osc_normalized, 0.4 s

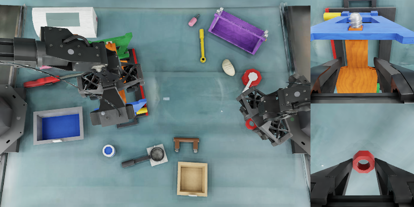R -12 -268 46, 0 0 -100, -83 -56 0, 29. L 60 100 106, -1 -4 -100, -21 98 -4, 47. Camera -155 2 783, 26 0 -97, 1 -100 0

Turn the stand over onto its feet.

[0.000, 0.000, 0.000, 0.000, 0.000, 0.000, 1.00, -0.001, 0.002, -0.013, 0.001, 0.006, 0.000, 1.00]
